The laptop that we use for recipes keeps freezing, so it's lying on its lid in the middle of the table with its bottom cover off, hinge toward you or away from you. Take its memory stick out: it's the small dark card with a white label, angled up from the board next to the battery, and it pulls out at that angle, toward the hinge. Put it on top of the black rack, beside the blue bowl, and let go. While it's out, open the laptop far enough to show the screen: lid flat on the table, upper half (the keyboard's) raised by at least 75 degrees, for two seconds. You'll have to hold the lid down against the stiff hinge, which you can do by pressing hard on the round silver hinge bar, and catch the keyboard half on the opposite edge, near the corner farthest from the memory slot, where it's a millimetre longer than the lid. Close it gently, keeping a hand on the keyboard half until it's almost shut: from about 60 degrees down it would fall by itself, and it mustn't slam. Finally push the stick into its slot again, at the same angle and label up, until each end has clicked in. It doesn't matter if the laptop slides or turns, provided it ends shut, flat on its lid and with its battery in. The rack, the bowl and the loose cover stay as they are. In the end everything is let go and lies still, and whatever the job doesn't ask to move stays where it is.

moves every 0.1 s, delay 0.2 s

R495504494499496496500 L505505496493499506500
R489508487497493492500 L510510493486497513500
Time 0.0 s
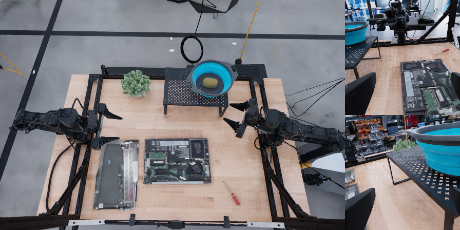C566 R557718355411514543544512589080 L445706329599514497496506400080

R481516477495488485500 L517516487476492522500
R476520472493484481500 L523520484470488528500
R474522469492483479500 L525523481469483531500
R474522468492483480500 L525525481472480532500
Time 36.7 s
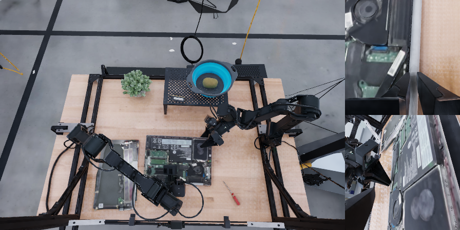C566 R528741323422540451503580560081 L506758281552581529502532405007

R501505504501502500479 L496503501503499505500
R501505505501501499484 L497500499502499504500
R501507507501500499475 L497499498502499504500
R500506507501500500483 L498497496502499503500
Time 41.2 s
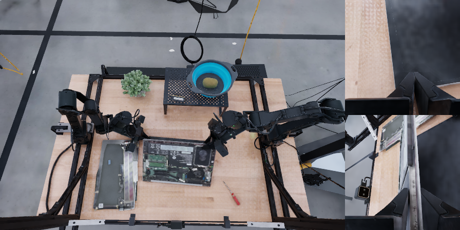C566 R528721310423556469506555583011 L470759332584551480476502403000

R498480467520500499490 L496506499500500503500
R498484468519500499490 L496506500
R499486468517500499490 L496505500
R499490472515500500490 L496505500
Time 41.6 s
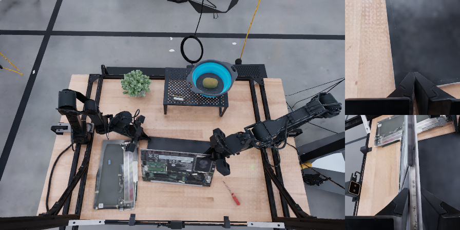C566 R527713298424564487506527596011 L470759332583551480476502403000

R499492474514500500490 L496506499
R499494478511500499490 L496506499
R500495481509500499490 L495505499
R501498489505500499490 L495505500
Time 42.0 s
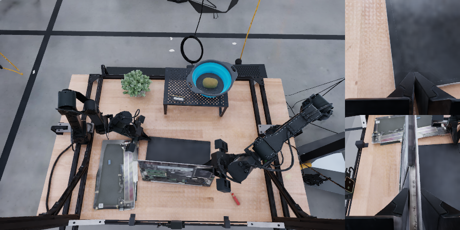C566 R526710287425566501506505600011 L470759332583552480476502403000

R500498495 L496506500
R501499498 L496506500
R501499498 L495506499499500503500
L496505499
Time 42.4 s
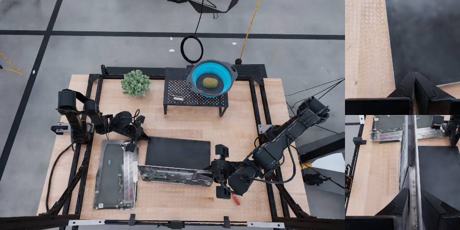C566 R526710286425566504507502600011 L470759332583552480476502403000

L496505500
L496506499
L496506499
L496505500
L496504500
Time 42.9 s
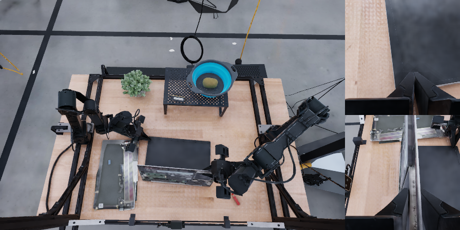C566 R526710286425566504507502600011 L470759332583551480476501403000

L496505500
L496506499
L496506500
L495506499
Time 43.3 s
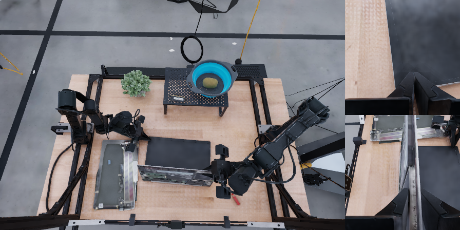C566 R526710286425566504507502600011 L470759332583552480476501403000

L496505500
L496505500
L496505500
L496506499
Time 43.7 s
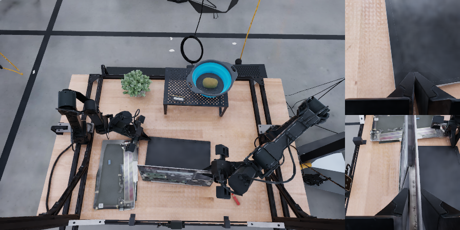C566 R526710286425566504507502600011 L470759332583551480476501403000

L495506499
L496505500
L496505500
L496505499
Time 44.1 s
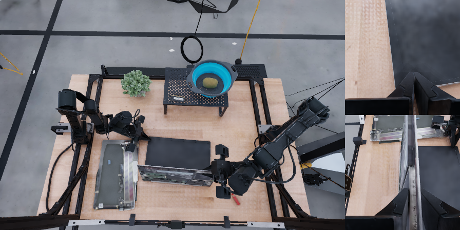C566 R526710286425566504507502600011 L470759332583551480476501403000

L496506499
L496506500
L496505500
L496505500
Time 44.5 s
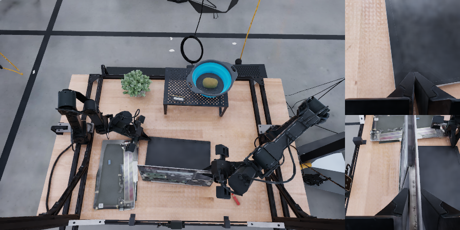C566 R526710286425566504507502600011 L470759332583552480476501403000

L496505500
L496506500
L496505499
R500500506495499501490 L499499500
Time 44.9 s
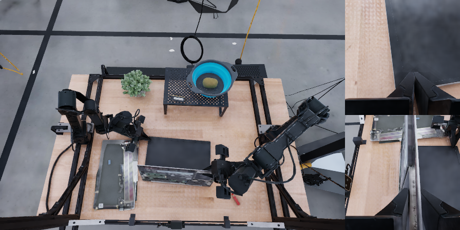C566 R526710285425566504507502600011 L470759332583551480476501403000

R501501513491499501490 L501493501
R501504521488500501491 L492490503
R501507524487500501491 L483489504
R501509527485500501491 L479483499
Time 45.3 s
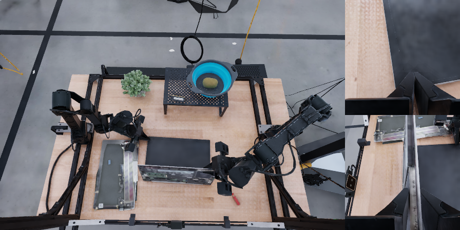C566 R526710289425565495505513599010 L468758333580556480477499403000

R501511530484500501491 L479478492
R502515532482500501491 L484479479500500501500
R502518533481500501491 L490483469499499503500
R502522532480499501491 L494486465498497508514
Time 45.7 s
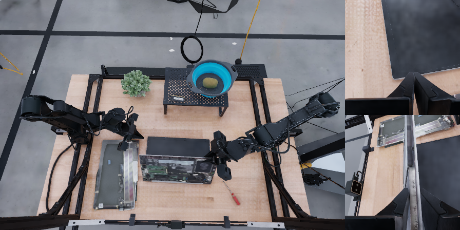C566 R527713300423561480505536593010 L460750329580556479475500403000

R502525532480499500491 L496488464498496512505
R502528529480499500491 L497489464499496514500
R502530528479500500491 L499490463500496513500
R503533525484500500491 L504491464502496512505
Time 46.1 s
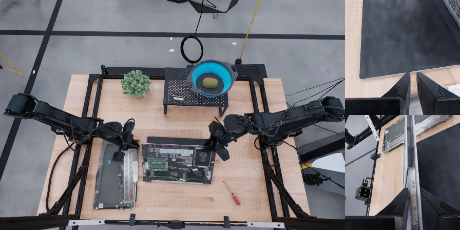C566 R527721313422551464503561579010 L458745315572567482480496402001

R503534523489500499491 L508492464503496512506
R503533519493499499491 L514494467504496511506
R503533516494499499490 L519497468505496511505
R503532512496500499490 L525500473507496509500
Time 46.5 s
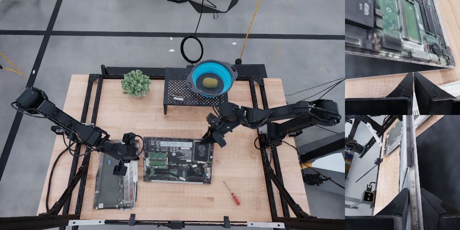C566 R527732323421542455503575566012 L461742301561579489486497401002

R504532510496500498489 L528502476507496508500
R504528507496499498487 L530505480508497508500
R503524505496499499486 L532506481509497507500
R503515502498500499486 L533508484510498505500
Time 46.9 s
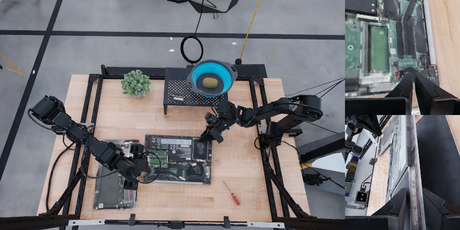C566 R528742327421540453503579562016 L472743291551586500491506401003

R503507500499500499485 L534508485510498504500
R502504498 L534509486511498503500
R502504499 L534509487511498501500
R503504499 L534510488510499500500
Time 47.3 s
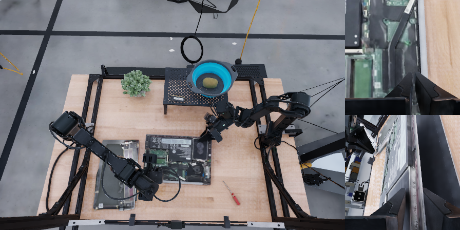C566 R528745328421539453503580560017 L485747285545588514493520402003

R502503499 L534510488508500500500
R502502499 L526508490504500500500
R501502499 L519505493
L509502496
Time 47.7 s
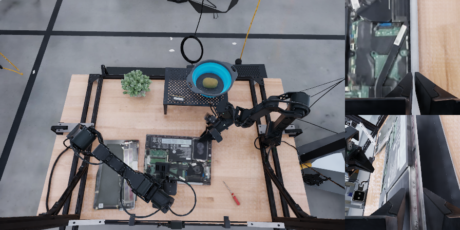C566 R528746328421539453504580560017 L497752280545586524493530405003

L503501499
hold
hold
hold
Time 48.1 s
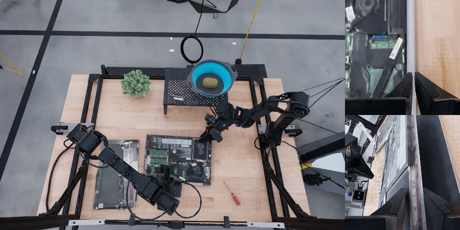C566 R528746328421539453504580560017 L500752279545586524494530405003

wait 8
L502505503
L504510505
L504512505
L504510503
L502508502
L501506502
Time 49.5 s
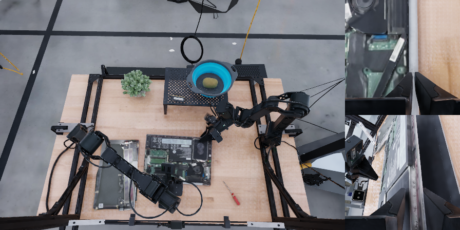C566 R528746328421539453504580560017 L501756281545586524494530405003

L500506502
L499507502
R498498500501501500514 L497509504
R497497499502502499511 L495512505
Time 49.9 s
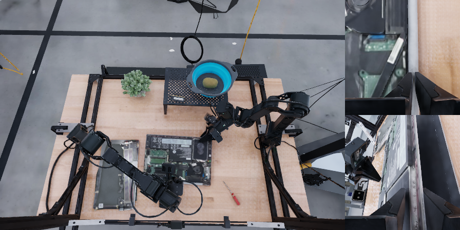C566 R528746328421539453504580560017 L502758281546586524494530405003

R497497496504501498523 L493514506
R497495495505499498514 L492516508
R497497494507497498524 L494514507
R497498495509497497516 L495511505
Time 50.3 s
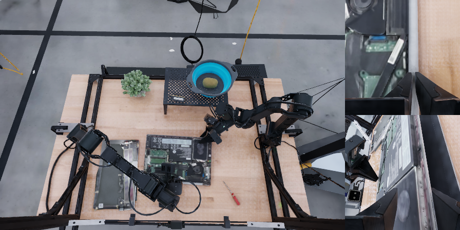C566 R528747327423545455507576564041 L502757281550584522495528404004

R497500494510497497523 L495510504502500503500
R497502495510497496514 L495511505502500503500
R498503495510496496518 L495511505501500503500
R497504496509497496510 L495511505501500503500
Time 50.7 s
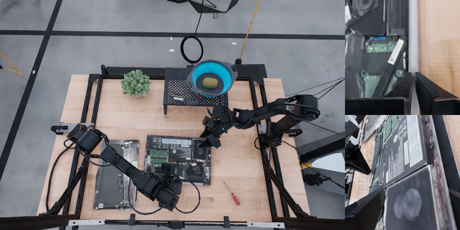C566 R528748324428555458508567574070 L502757281550584522495528404004

R498506497508497497506 L496511505502499503500
R497508501508498497500 L495511505502499503500
R497507500507498497500 L495511505502500503500
R497506501506499498500 L495511505502500503500
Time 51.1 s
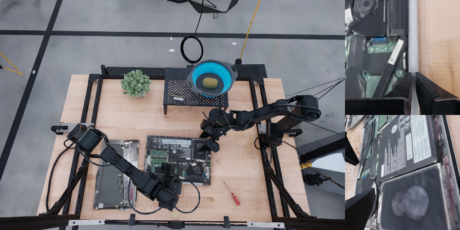C566 R528752323434564462508556582081 L502758281550584522494528404004

R497503501504499499500 L495511506502500503500
R497501501503499500500 L496511505501499503500
R497500500 L495511506501499503500
R498500500 L496510505501499503500
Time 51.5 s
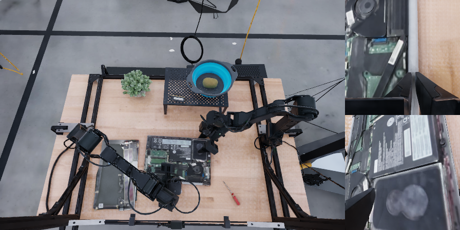C566 R528754323437569465507550586081 L502757281551583521494528404004

R498500503 L495511505502500503500
R499501506 L496511505502500503500
R499500507 L495511505502500504500
R500501507 L495511505501499503500
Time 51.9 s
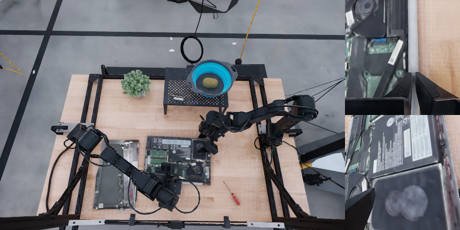C566 R527754324436568464506550586080 L502757281551583521495528404004

R499501507 L495511505501499503500
R500501506 L495511505502500503500
R500501506 L496511505502500503500
R499498504 L496511505501500503500
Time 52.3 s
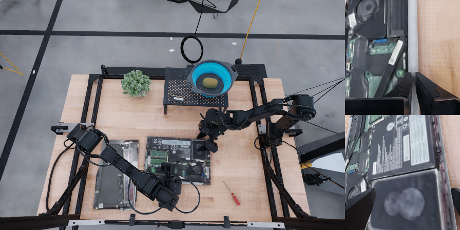C566 R528755326437569465507550586080 L502758281551584521495528404004

R499499505 L496510504501499503500
R499499505 L495511505502499504500
R498499506 L496507503502500503500
R498499505 L496504502502500503500
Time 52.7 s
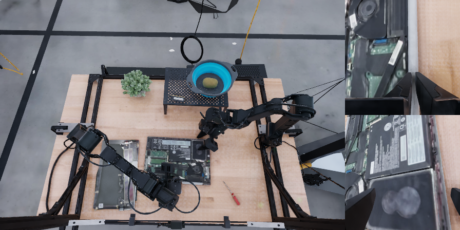C566 R528755327437569464506550586080 L502758281550584522494528404004

R498499504 L497505502501500503500
R499499502 L497507503501499503500
L496508503
R499499501 L496507503
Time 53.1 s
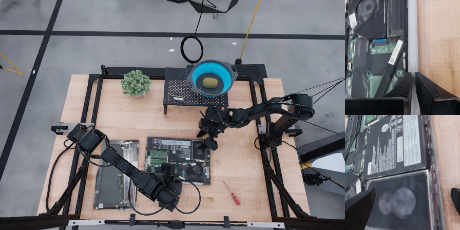C566 R528755328437569464506550586080 L502758281549584522494529404004

R499498501 L496507503
L496508503
L496508503
L496508504
L496508504
L496508503
L495508503
R499495499501500498500 L498502501
R499489498503499496500 L500498499
R500487489505498493500 L497495497
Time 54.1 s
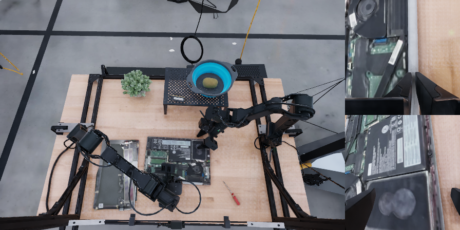C566 R527754328437569465507550586080 L502758281548584523494529404004

R502488480507497492500 L494492497
R504493473508496492500 L496482526499492499508
R506498472509497492500 L500471553498485497508
R505500477507497494500 L502468569496473495523
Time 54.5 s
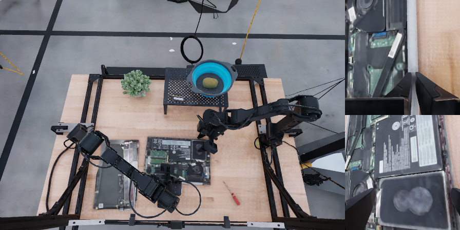C566 R528750322446578469508541591080 L499755283545586525495530405006

R503500484505498496500 L501469568495465493519
R502500493503500498500 L500469566495461491530
R500500497 L500469566496461490520
L500469567497462490529
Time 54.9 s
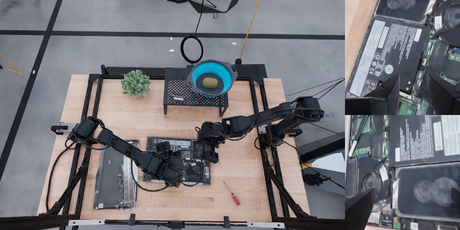C566 R530750314452584474507533594080 L501742311538584539540523411037

L500470568497462490519
L500471569498462489521
L500473569499462489512
L500475571500465489507
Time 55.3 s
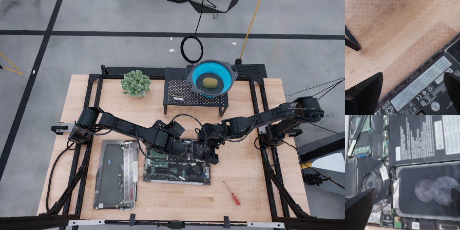C566 R530750315452584475508533594080 L501730339525580554582512444070

L500476571500468489500
L501483555500482494500
L501488540501494499500
L501495517
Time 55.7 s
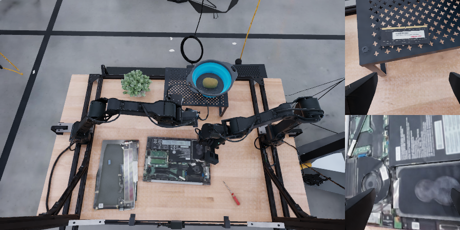C566 R530750315452584475508533594080 L501721366511578562599499484076

L500499505
hold
hold
hold
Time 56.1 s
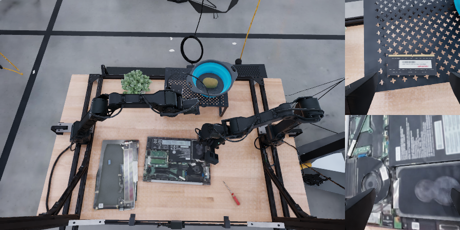C566 R530750315452584475508533594080 L502720370511577562598501482076

hold
L501504504499500499500
L501508507497500499500
L502512510
L502513510
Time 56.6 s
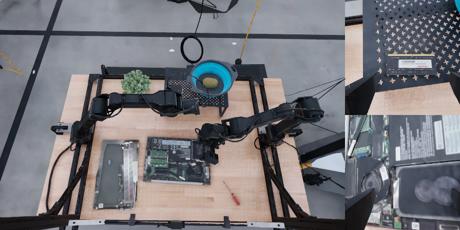C566 R530750315452584475508533594080 L502721371511578561599499483076

L502512509
L501510507
L501507505
L501505503
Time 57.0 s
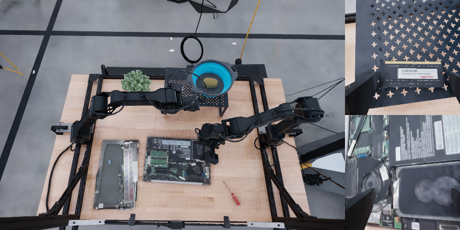C566 R530750315452584475508533594080 L503726375511579561599499483076

L501503502501500500495
L500503500500500501495
L500502500500500501480
L500502499500501500482
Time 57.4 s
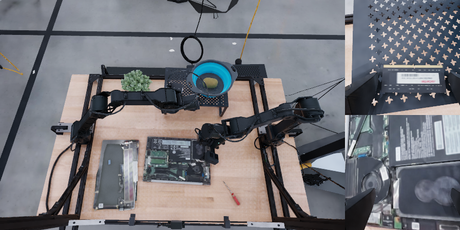C566 R530750315452584475508533594080 L503726376511578562599499483073

L500502500500500500488
L500502500499500500489
L500502500499500500489
L500499497
